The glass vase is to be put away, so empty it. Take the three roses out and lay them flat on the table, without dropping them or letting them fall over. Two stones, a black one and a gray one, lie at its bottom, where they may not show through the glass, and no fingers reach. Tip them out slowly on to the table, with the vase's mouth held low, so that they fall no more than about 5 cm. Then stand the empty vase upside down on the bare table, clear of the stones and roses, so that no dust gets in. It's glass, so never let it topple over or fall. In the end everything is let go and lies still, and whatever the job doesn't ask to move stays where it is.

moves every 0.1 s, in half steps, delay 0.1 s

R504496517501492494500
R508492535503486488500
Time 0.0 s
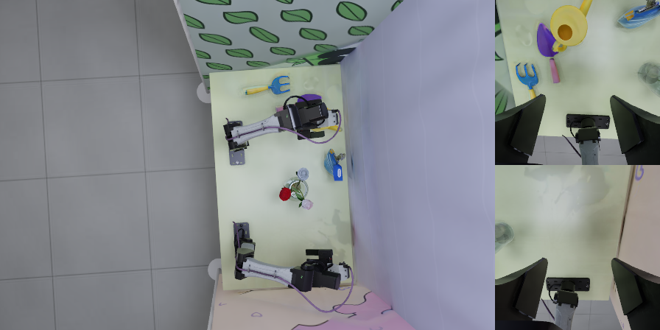C587 R591930155548588503508499400087 L580926292550586505509501400087

R510480574509468475500
R508464610515454459500
R501450635520442450500
R497444645522436446500
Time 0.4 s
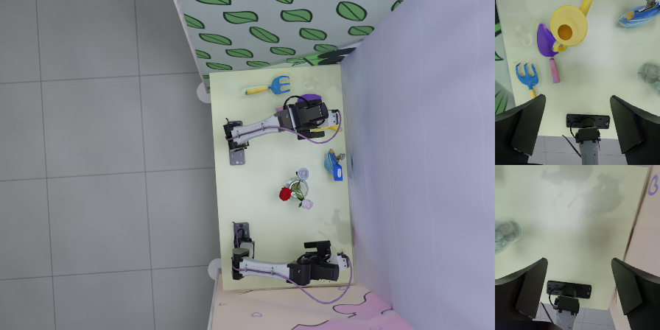C587 R590929169555582516526502404087 L580926292550586505509501400087

R497452649526434451500
R497462653525432455500
R492472656527430459495
R486472659529428459495
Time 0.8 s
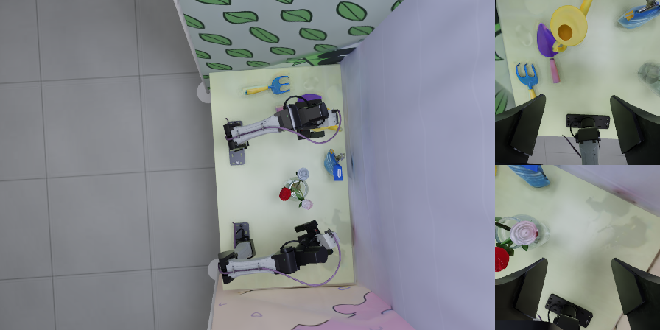C587 R588927188559570541554504416087 L580926292550586505509501400087

R475476662531426461491
R469478664532424463494
R459484660532424467492
R454488656531426471495
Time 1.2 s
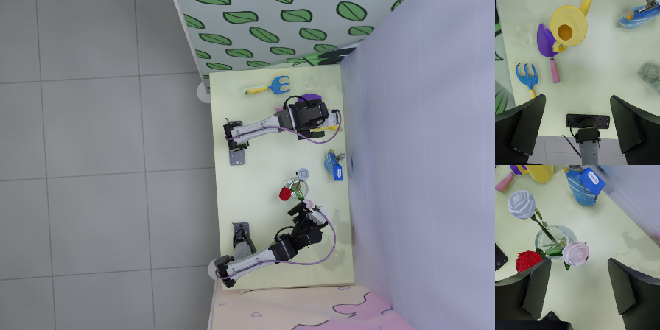C587 R582930213545558568581506441076 L580926292550586505509501400087

R460486622527440475495
R469484593523454478500
R485482557518472484500
R494480536514482487500
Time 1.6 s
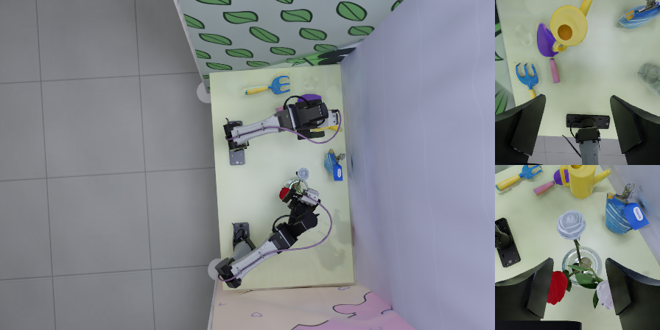C587 R576932229528548583594504465071 L580926292550586505509501400087

R497482522509488489500
R498484518507490491500
R496488516507490493500
R496488514507490495500
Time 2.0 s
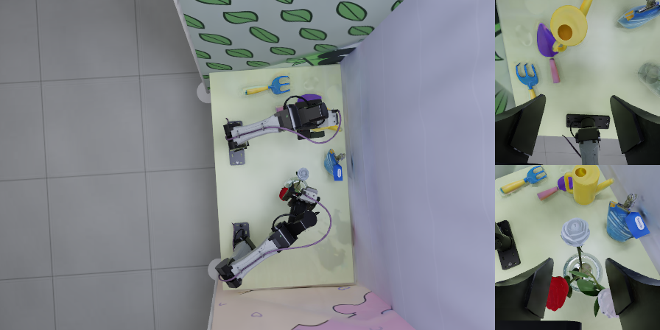C587 R576931231528546585595503468071 L580926292550586505509501400087

R496490514507490495500
R496490514505490494500
R499490512505492494500
R499490512505492494500
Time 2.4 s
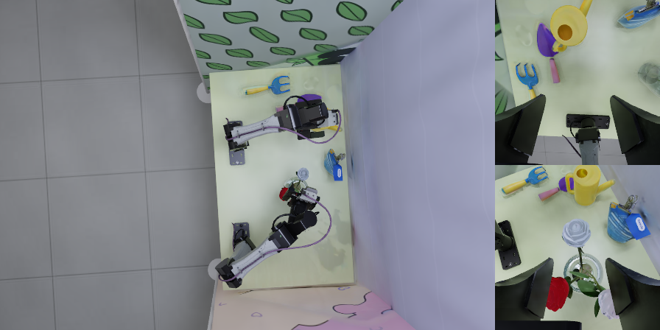C587 R575931231527545585595503469071 L580926292550586505509501400087

R497490512505492494500
R497488512505492494500
R497490512505492494500
R497488512505492494500
R497488512505492494500
R497488512505492494500
R497488512505492494500
R497490512505492494500
R497488510505494494500
R499490508505494494500
R499490508504496496500
R499492506504496496500
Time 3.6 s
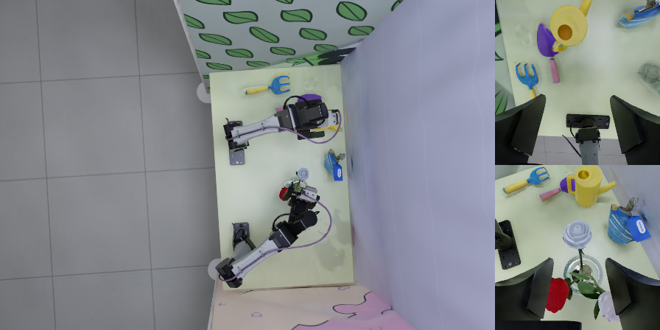C587 R575930232526545586596502470071 L580926292550586505509501400087

R499492506
R499494506
R500494504
R500494504
R502504516
R505514529
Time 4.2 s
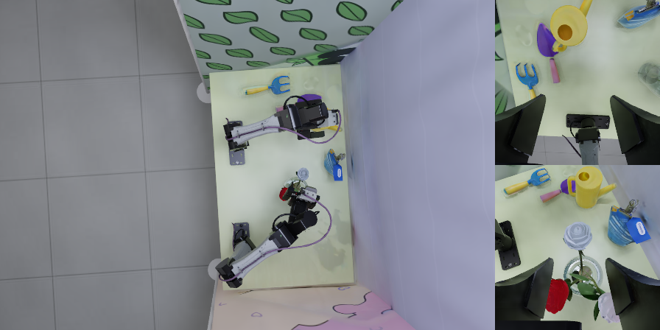C587 R575930232525544586596502471071 L580926292550586505509501400087

R512534550
R519548563
R523536547
R524524537502508496500
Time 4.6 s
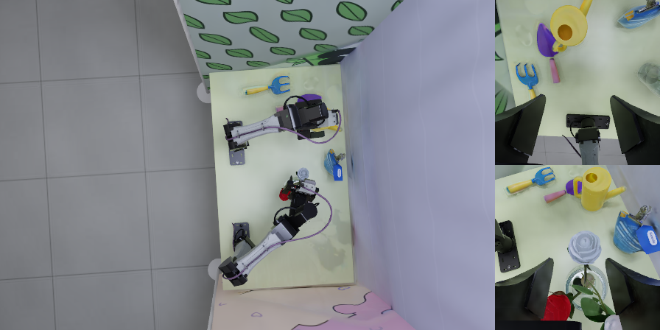C587 R575936240521545587597502476071 L580926292550586505509501400087

R527512531505510494500
R521506525505508494494
R519508514502508498494
R514504504502508498488
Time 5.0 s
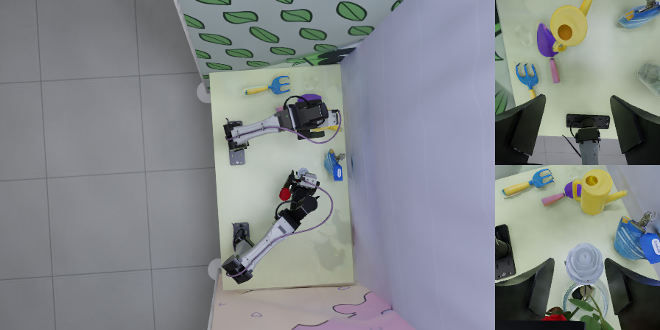C587 R577939245521544587597501476065 L580926292550586505509501400087

R512500501502508498488
R510502501500508500488
R508500499500508500488
R508500499500508500488
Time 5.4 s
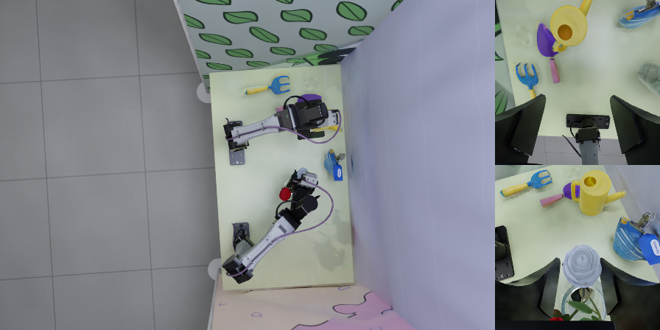C587 R577939245522543587597501475050 L580926292550586505509501400087

R508500499500506500488
R508500501500506500488
R508500501500506500488
R508500501500506500488
